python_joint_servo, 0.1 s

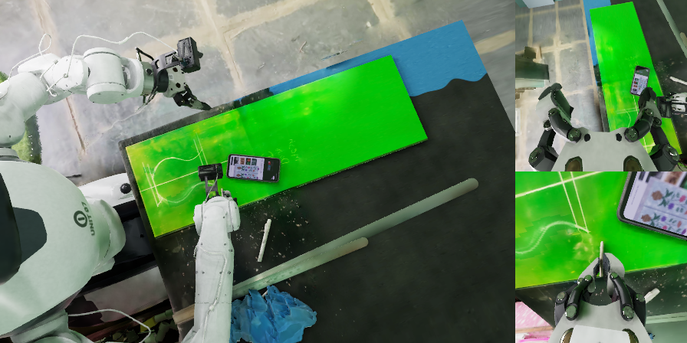R joints -10 -61 -6 -95 -21 -9 64, 383 -23 19, 6 26 -96, 98 -19 0, 5. L joints 70 -54 -86 -136 57 23 -82, 456 244 273, 81 -11 -58, -14 -99 0, 120. Camera 451 -128 1162, 5 13 -99, 94 -34 1
right.servo_j([-0.182, -1.071, -0.098, -1.651, -0.371, -0.150, 1.124])
right.gripper.move(0.005)
left.servo_j([1.216, -0.937, -1.496, -2.369, 0.999, 0.409, -1.426])
left.gripper.move(0.120)

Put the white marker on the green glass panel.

right.servo_j([-0.164, -1.065, -0.085, -1.675, -0.347, -0.142, 1.149])
right.gripper.move(0.000)
